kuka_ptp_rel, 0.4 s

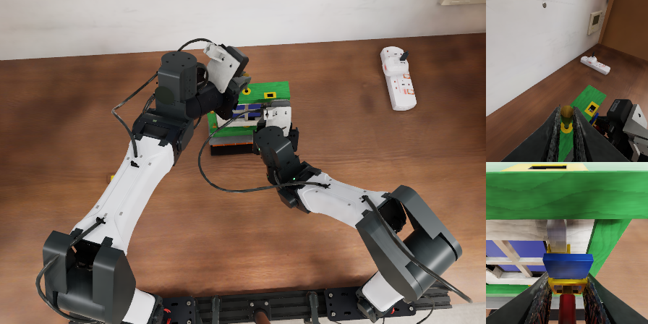R joints 35 101 48 25 32 16, 429 -55 147, 92 0 -40, 0 -100 0, 31. L joints -20 97 77 -7 27 12, 449 11 290, 61 -70 -38, -75 -66 0, 12. Camera 27 34 909, 36 -2 -93, -6 -100 -1

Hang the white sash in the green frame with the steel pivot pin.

R: PTP_REL {A1 0.05, A2 0.00, A3 0.11, A4 -0.19, A5 0.15, A6 -0.19}
R: GRIP(0.0)
L: PTP_REL {A1 -0.05, A2 0.10, A3 -0.04, A4 0.22, A5 -0.04, A6 0.02}
L: GRIP(0.0)
